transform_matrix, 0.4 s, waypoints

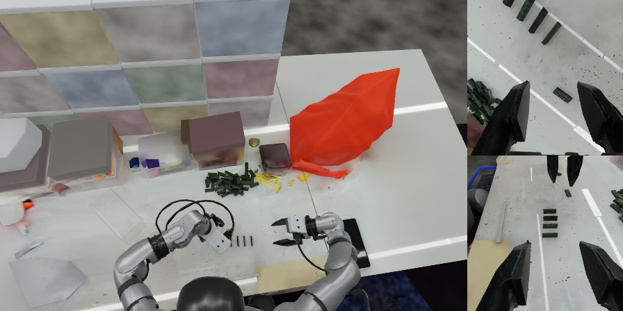R 250 -164 95, -2 88 -47, 100 2 -2, 49. L 277 23 61, 6 -30 -95, -65 71 -27, 49. Camera 57 -29 1046, 45 -2 -90, -5 -100 -1
right matrix: 0.010 1.000 -0.023 0.250 0.472 0.016 0.882 -0.164 0.882 -0.020 -0.472 0.095; gripper: 0.049
left matrix: -0.756 -0.652 0.065 0.277 -0.637 0.710 -0.301 0.023 0.150 -0.269 -0.952 0.061; gripper: 0.049

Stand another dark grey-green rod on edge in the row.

right matrix: 0.012 1.000 -0.020 0.251 0.474 0.011 0.880 -0.164 0.880 -0.020 -0.474 0.095; gripper: 0.050
left matrix: -0.888 -0.287 0.361 0.294 -0.297 0.955 0.028 0.045 -0.353 -0.082 -0.932 0.046; gripper: 0.050
